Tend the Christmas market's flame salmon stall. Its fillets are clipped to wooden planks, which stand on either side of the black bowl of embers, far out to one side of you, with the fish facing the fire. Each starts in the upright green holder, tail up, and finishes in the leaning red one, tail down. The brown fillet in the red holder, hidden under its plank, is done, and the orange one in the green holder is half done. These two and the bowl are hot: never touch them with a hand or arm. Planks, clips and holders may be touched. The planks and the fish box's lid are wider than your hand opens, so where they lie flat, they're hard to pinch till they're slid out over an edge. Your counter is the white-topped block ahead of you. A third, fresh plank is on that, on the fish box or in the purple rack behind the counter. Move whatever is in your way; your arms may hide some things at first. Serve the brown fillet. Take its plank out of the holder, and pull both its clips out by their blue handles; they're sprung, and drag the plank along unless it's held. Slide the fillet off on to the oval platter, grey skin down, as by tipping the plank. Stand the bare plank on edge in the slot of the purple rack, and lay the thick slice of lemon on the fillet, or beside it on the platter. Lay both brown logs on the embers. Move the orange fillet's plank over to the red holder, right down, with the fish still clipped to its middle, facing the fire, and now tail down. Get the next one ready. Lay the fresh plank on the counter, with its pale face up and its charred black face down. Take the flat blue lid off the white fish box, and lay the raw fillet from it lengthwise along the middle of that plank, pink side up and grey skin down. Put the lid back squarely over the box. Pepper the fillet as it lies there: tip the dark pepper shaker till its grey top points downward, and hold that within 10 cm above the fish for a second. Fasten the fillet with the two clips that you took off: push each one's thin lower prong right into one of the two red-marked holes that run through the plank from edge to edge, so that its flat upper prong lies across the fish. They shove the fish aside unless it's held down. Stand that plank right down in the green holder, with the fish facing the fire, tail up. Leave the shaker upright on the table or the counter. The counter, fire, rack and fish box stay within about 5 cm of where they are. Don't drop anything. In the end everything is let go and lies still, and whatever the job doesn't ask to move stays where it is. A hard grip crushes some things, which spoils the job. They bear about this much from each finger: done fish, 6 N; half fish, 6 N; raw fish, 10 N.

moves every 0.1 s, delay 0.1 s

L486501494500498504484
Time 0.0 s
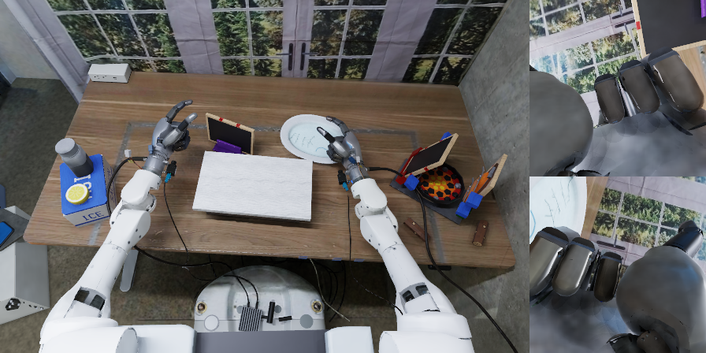C560 R548711417413491548464447423095e586683276 L453691412592485536476550583096e411681270

L472501489500495509484
L471502488499495508495
L474496486500496509500
L473489483501497511500
L473487484501497510500
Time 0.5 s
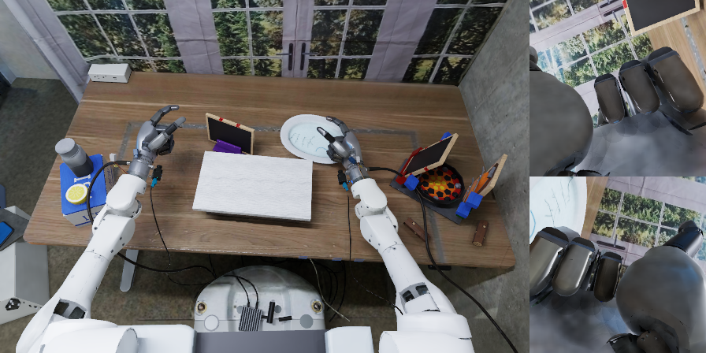C560 R548711417413491548464447423095e586683276 L442690407591497542464546581080e403678263

L469482481502497513500
L464477476502497516500
L463476477502496515500
L469482479502497513500
L472487481501497512500
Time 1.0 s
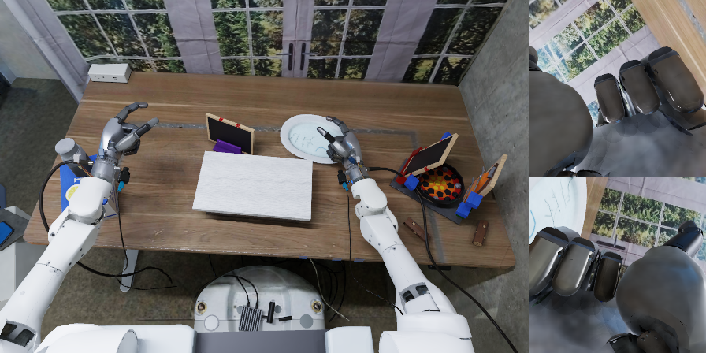C560 R548711417413491548464447423095e586683276 L426679398586515548450533580080e389666252

L482492488501498508500
L481493488501498508500
L474493485501497510500
L468490484501495511500
L467496484500495511500
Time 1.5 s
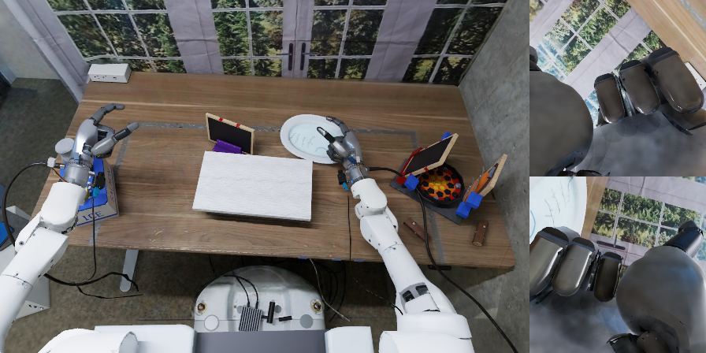C560 R548711417413491548464447423095e586683276 L413674391580528553441522578080e383656243

L466501484499495511500
L465503485499494510500
L465506486499493509500
L466510487499493508500
L465513488499493508500
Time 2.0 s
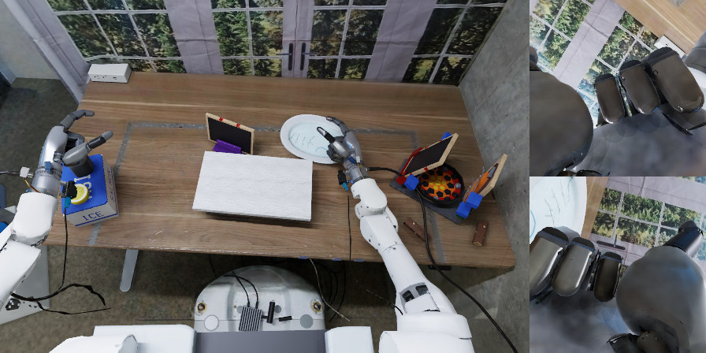C560 R548711417413491548464447423095e586683276 L397674384568542560430510571080e381650235

L464516489498493507500
L465518490497493506500
L466519491497493506500
L479512495498495504500
L479515495498495503500
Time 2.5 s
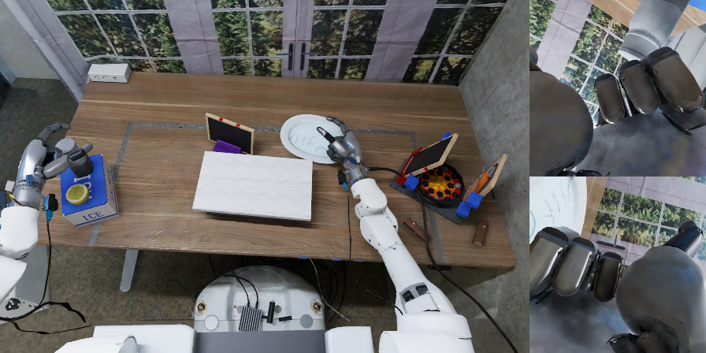C560 R548711417413491548464447423095e586683276 L382681379555552566422504563080e381649230

L475519495497495504500
L472523494497494504500
L481515496498495503500
L485513497498496502500
L486512498498497502500
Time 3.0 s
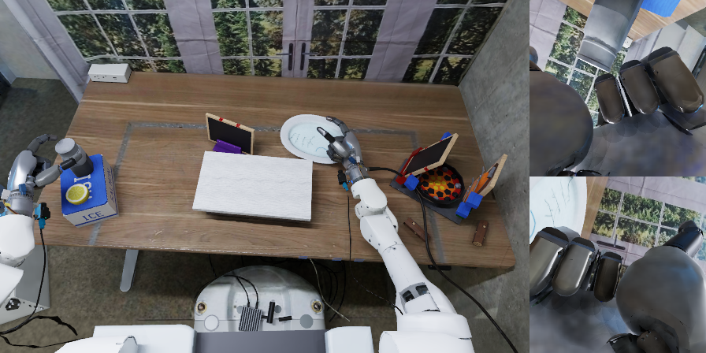C560 R548711417413491548464447423095e586683276 L371689377546557568417501556080e382650230

L486513498498497501500
L489509499499497501500
L491507500
L493506500499498501500
L493505500
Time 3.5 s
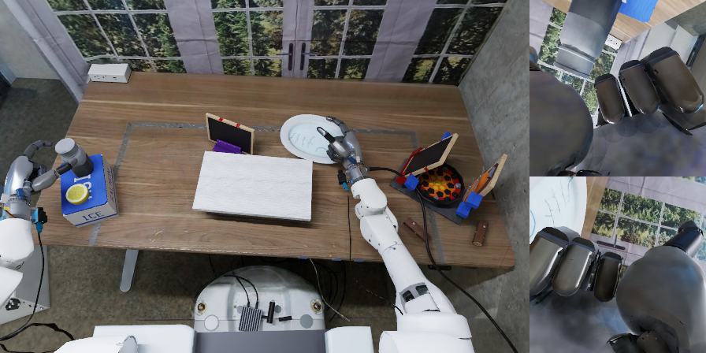C560 R548711417413491548464447423095e586683276 L366694376542560568415501552080e382650230

L495504500
L495504500500499501500
L495504500499499501500
L496503500
L498501500
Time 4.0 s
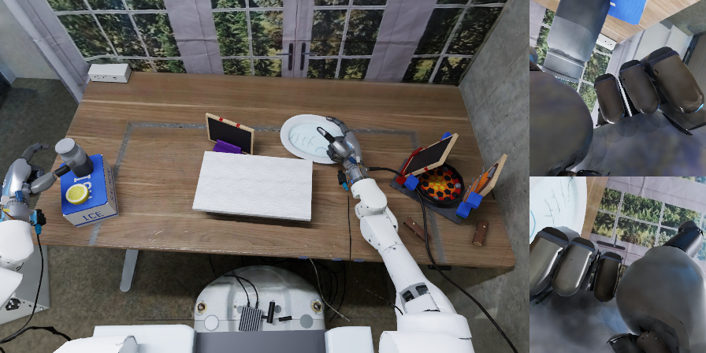C560 R548711417413491548464447423095e586683276 L363697375540561568414500551080e382651231

hold
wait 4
L505504507
L508508512
L509510512
L505506507
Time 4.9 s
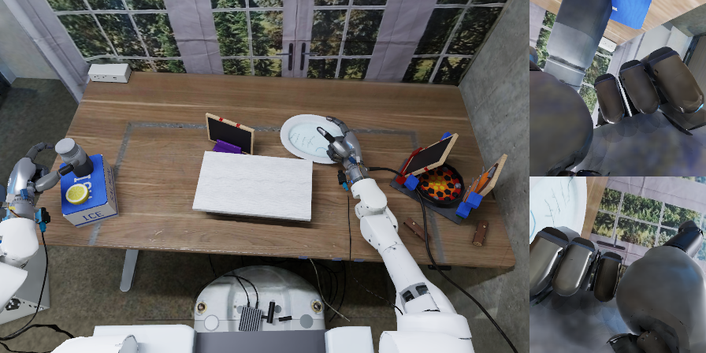C560 R548711417413491548464447423095e586683276 L365699378540562568414500551080e382652233

L503505506
L502505506
L503505506
L503505506
L502505506
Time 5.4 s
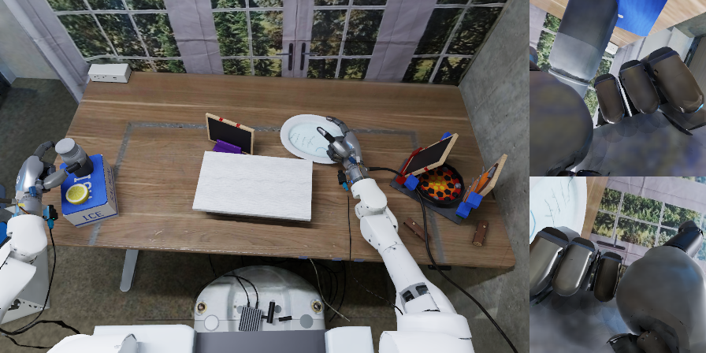C560 R548711417413491548464447423095e586683276 L367701381540561568414500551080e383654236

L502505506
L502505505
L501503503
hold
hold
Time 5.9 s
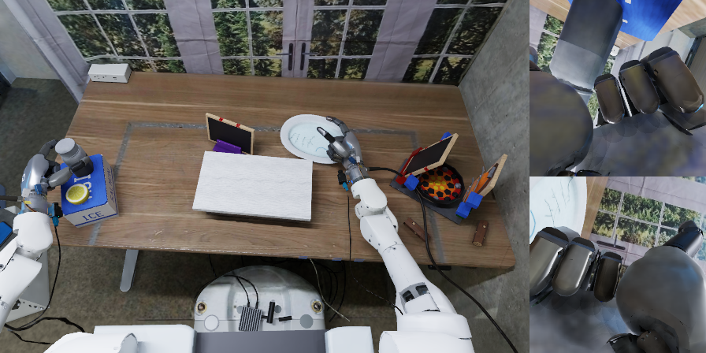C560 R548711417413491548464447423095e586683276 L368703383540562568414500551080e383656238

hold
hold
L499500500500499500460
L500500500500499500460
L501500500500500500460
L501500500500501500460
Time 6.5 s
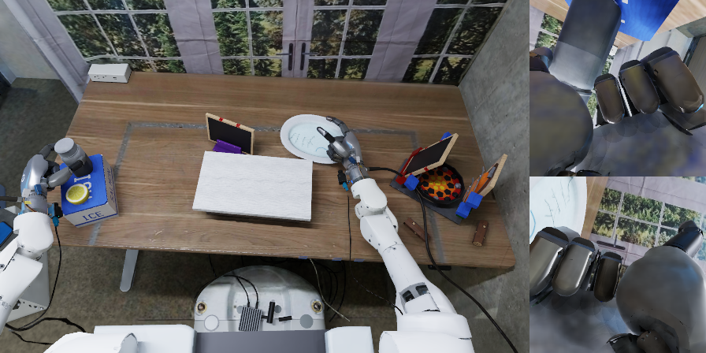C560 R548711417413491548464447423095e586683276 L368703383539562568413500550055e383656238

L501499500500500500460
hold
hold
hold
hold
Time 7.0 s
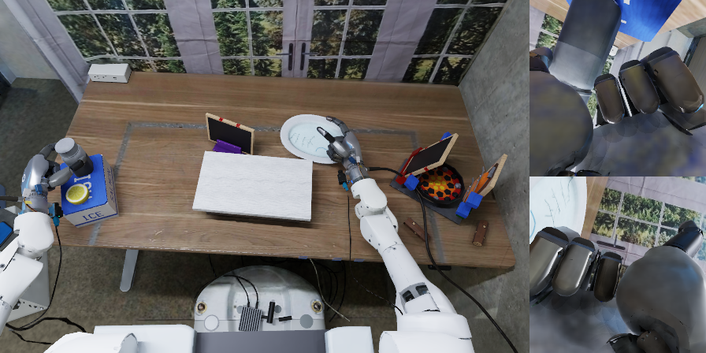C560 R548711417413491548464447423095e586683276 L368703383540562568413500550055e383655238

L500487501
L501475501
L509476509500501502490
L516484516499501503490
L523493522
L528495527500502502490
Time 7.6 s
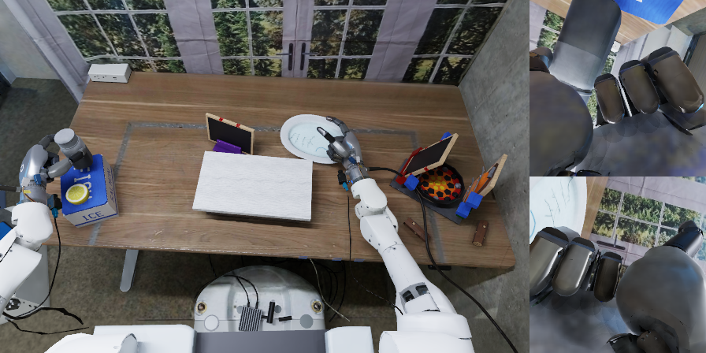C560 R548711417413491548464447423095e586683276 L371696387538563567413499550055e381653239

L521497520
L520499520
L523504523
L526505522500502500490
L527507522
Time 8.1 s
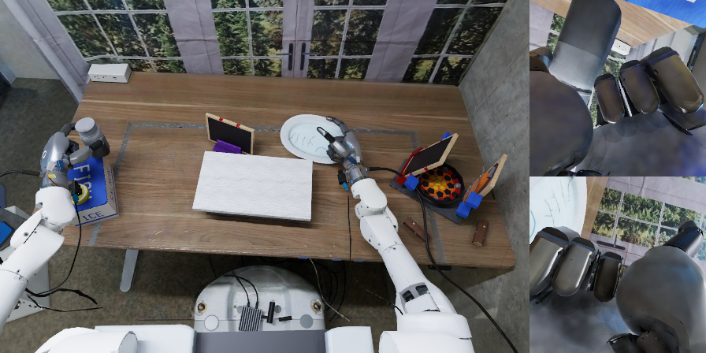C560 R548711417413491548464447423095e586683276 L382698397538565566414498551055e383656248

L526510523
L527513523
L527514522
L526516522
L525517521501500498490
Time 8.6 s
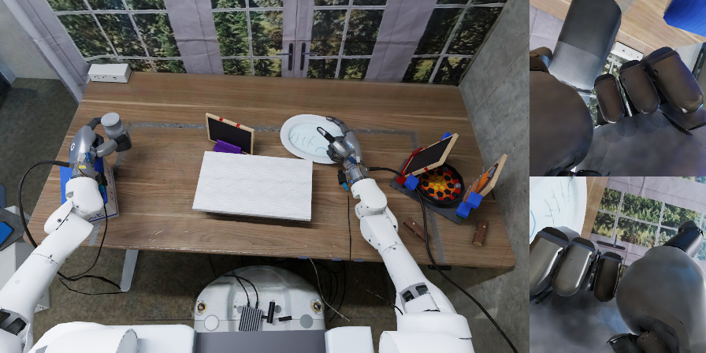C560 R548711417413491548464447423095e586683276 L394705407539565566415498552055e388664258

L524519520
L524521520501499498490
L523521519
L520520516501499498490
L515518513
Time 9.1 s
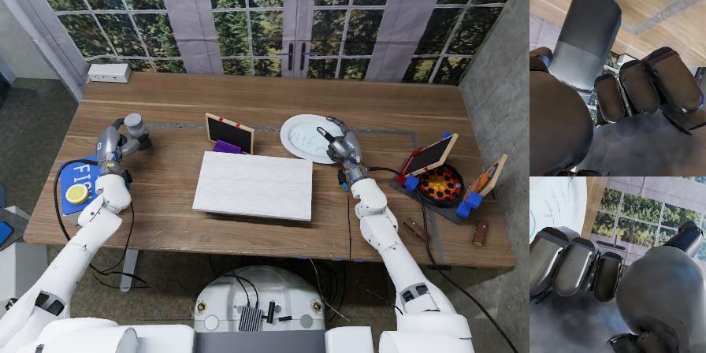C560 R548711417413491548464447423095e586683276 L405716416540563567414499551055e397672267

L511516510501499499490
L509513509
L506510506
L503509504
L501507502
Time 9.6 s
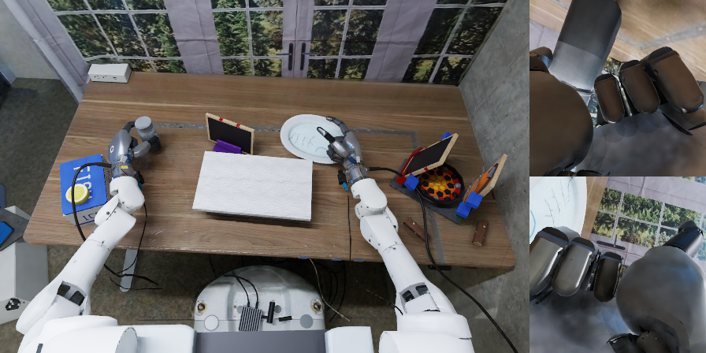C560 R548711417413491548464447423095e586683276 L409723419540562568414500550055e404676273

L502506502
L502506502
L502506502
L501506502
L502503502
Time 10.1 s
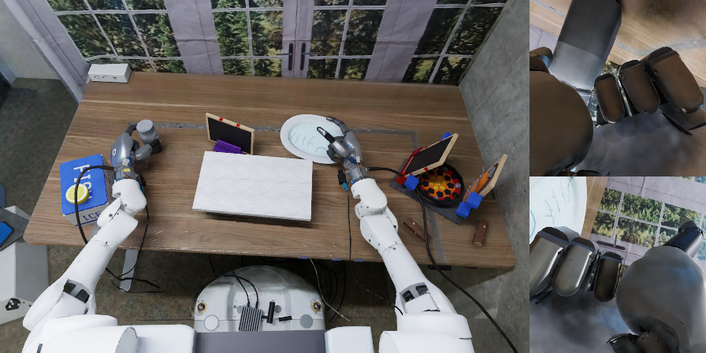C560 R548711417413491548464447423095e586683276 L409727419539562568414500550055e406677274

L502500502
L502499502
L501499501
L501499501
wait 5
L500500500500500499529
L500500500500500499529
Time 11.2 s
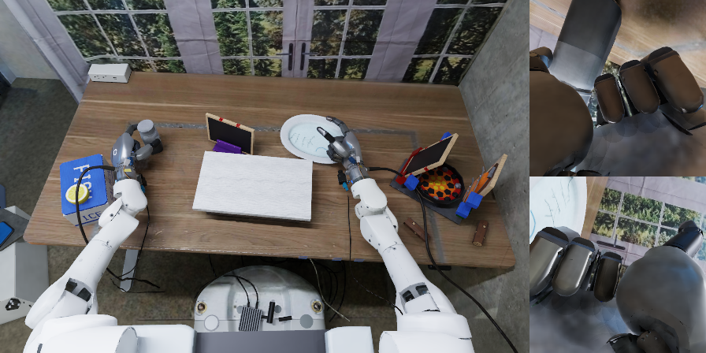C560 R548711417413491548464447423095e586683276 L409728420540562568414500550055e406677275

L500500500500499500521
hold
hold
hold
hold
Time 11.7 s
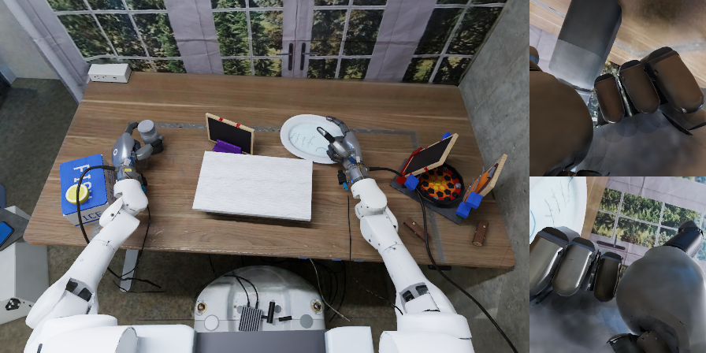C560 R548711417413491548464447423095e586683276 L409728420539562568413500550077e405676274

L493488489
L487475478
L480470468500498502500
L479471464500497504500
L478474460499494507500
L476475458497491509500
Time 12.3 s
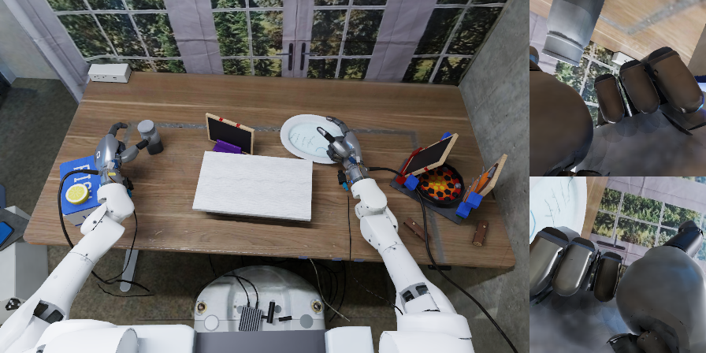C560 R548711417413491548464447423095e586683276 L402714408534562570411497546077e396672261

L479482461495492508500
L481486466494494506500
L481489469493494505500
L479492470491494504500
L478495470489495503500
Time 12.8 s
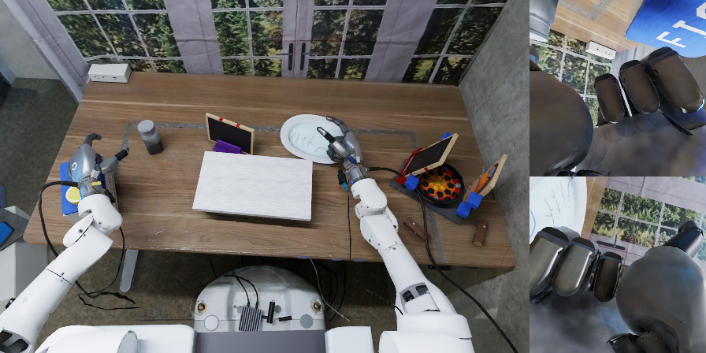C560 R548711417413491548464447423095e586683276 L391706391518572567406491534077e387663248

L477496470489496503500
L477498470490497502500
L477502469489497501500
L476504469489497500500
L478504469491498500500
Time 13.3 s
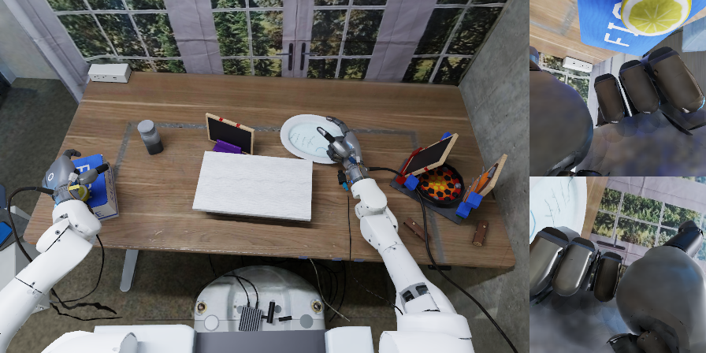C560 R548711417413491548464447423095e586683276 L380705377513584553404496529077e382654240

L479506467493499499500
L482508468494499499500
L487506477496499499500
L491504481499499499500
L493503482
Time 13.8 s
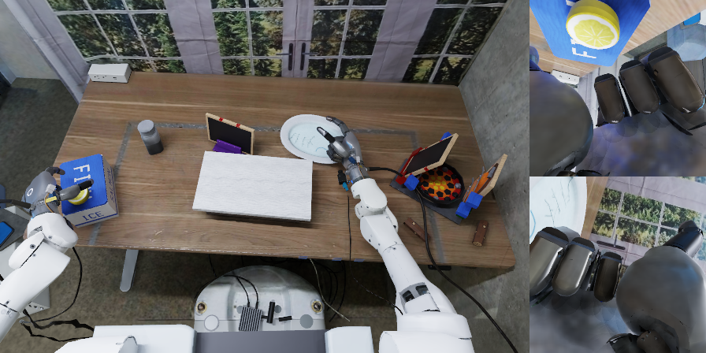C560 R548711417413491548464447423095e586683276 L372707364513588546404501527077e381648230

L493506481500499498500
L495505484
L495504486
L497503489500500500500
L497503490501500499500
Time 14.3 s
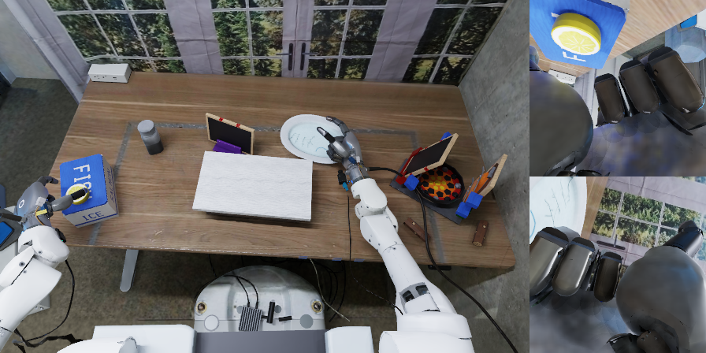C560 R548711417413491548464447423095e586683276 L370708357515587547404502527077e383647223

L497503491
L496503491
L496503491
L498503494
L500502497
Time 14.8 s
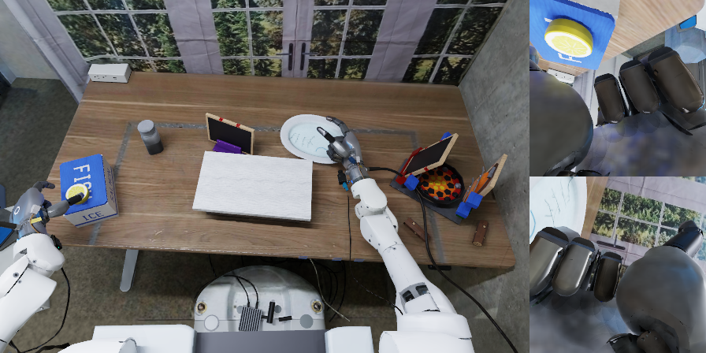C560 R548711417413491548464447423095e586683276 L368708354515587548404502527077e384647219

hold
hold
L500502498
L500502498
hold
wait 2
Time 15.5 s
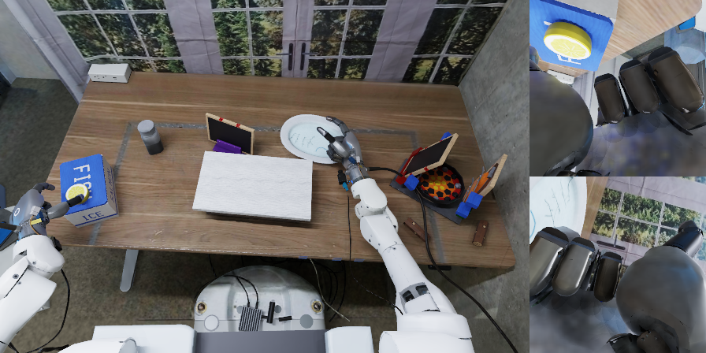C560 R548711417413491548464447423095e586683276 L368709353515587547404502527077e384647218

L502508504
L503514507
L503514509
L502507507
L501506506
L501506506
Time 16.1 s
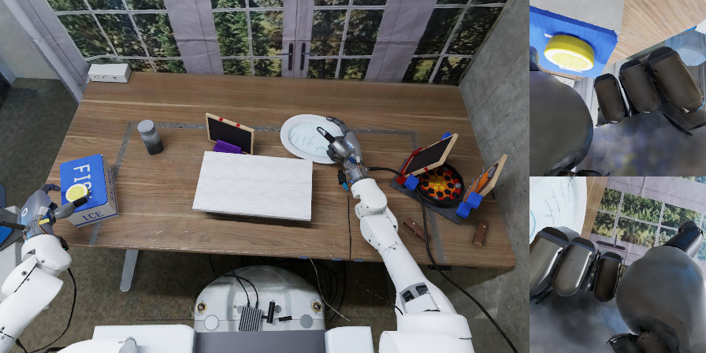C560 R548711417413491548464447423095e586683276 L369714355515587547404503527077e384649221

L501507506
L502506506
L501506505
L501506505
L501504505
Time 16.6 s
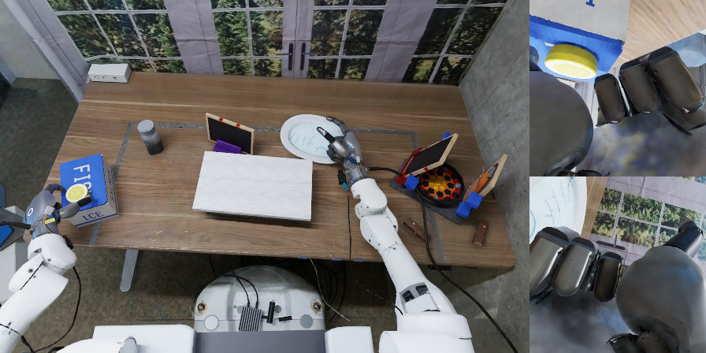C560 R548711417413491548464447423095e586683276 L370717357515587547404503527077e384651224

L501502504
L500500503
L499499502
L499498502
L499499501
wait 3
L500499501500499500460
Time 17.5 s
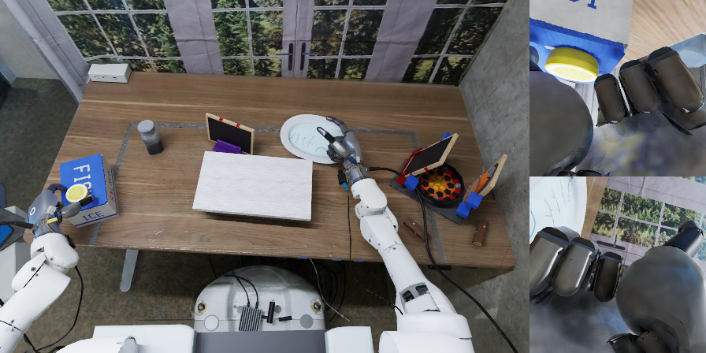C560 R548711417413491548464447423095e586683276 L370718358515587547404503527077e384651225

L500499501500499500460
L501500500500500500460
L501501499500500500460
L501501499500500500460
hold
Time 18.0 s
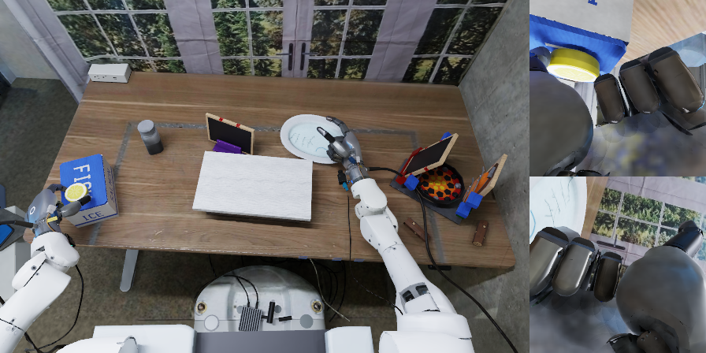C560 R548711417413491548464447423095e586683276 L370718358515587548404502526058e384651225

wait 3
L500486500
L501471500
L510470502502503499490
L519479503503506498490
L528493501503509497490
L533498502504510497490
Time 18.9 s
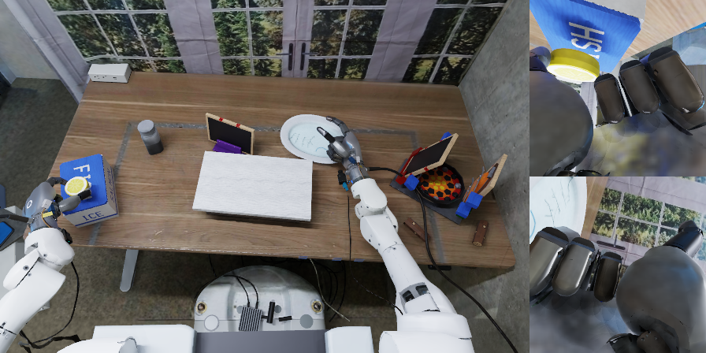C560 R548711417413491548464447423095e586683276 L376708359519585549405503532058e383649222

L527503500502508498490
L528504501502508498490
L533502503503510498490
L535502503503511499490
L534503503502511499490
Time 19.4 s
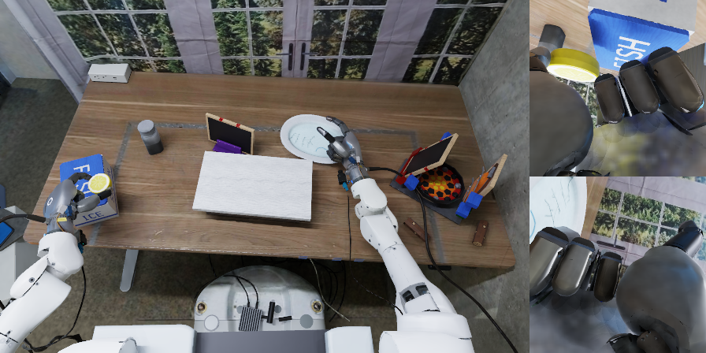C560 R548711417413491548464447423095e586683276 L391708361530581550412504547058e384648221

L535503504502511499490
L535503504502511500490
L536502505502511501490
L536500506502512501490
L536499507502512501490
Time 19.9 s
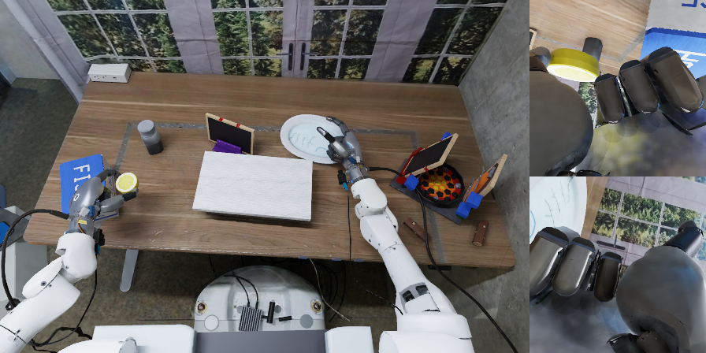C560 R548711417413491548464447423095e586683276 L409709363540579546423502563058e382647224

L535500507501511501490
L536500507500512502490
L536500507501512502490
L536499507501512502490
L536501506499512503490
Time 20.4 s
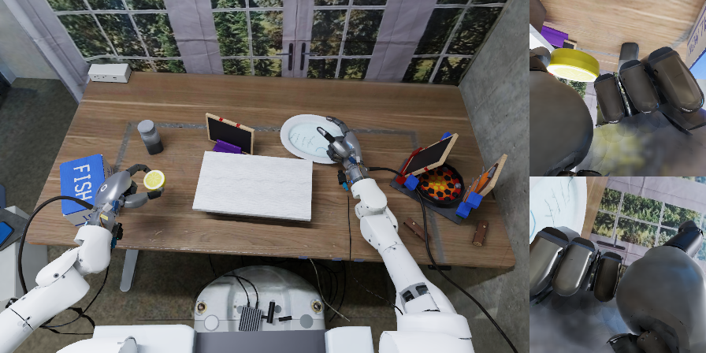C560 R548711417413491548464447423095e586683276 L427710365546580538437499578058e380646232

L536499506499512503490
L537499506499512503490e501508518
L538499506499512503490e503513516
L536498506499511501490
L536498506499512502490
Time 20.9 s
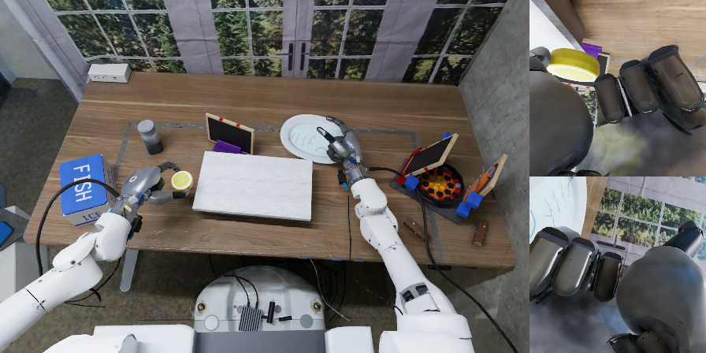C560 R548711417413491548464447423095e586683276 L445712367549584525455500589058e379648242

L535499505498512503490
L530499505498510502490e507516515
L518497505500505501490e507515506
L514500505500503500490
L513505503499504501490
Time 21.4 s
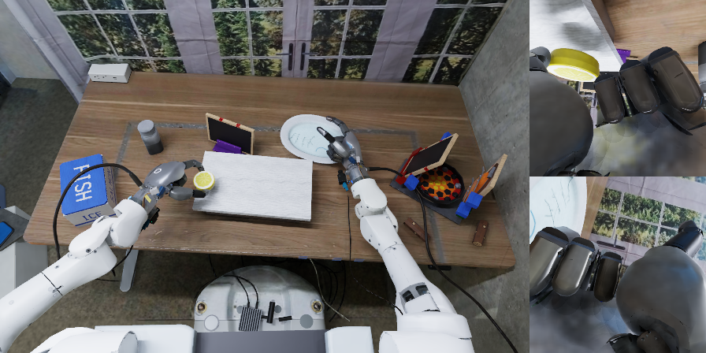C560 R548711417413491548464447423095e586683276 L459713368549586515469501595058e381653249

L514505502499505500490
L509503503499503500490
L503504503
L500506503
L500507502
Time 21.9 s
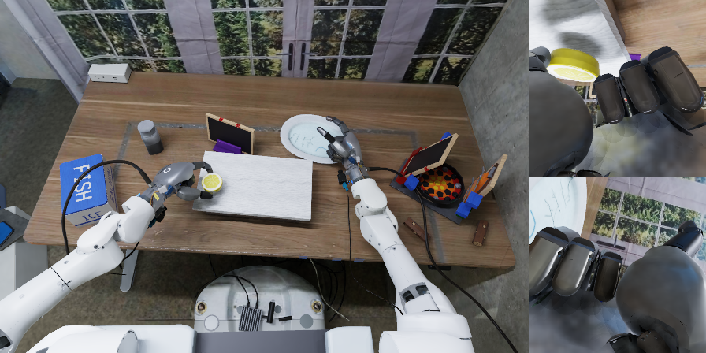C560 R548711417413491548464447423095e586683276 L464716368549587510474503597058e382656252

L500506502
L500506502
L500506502
L500504502
L500501502
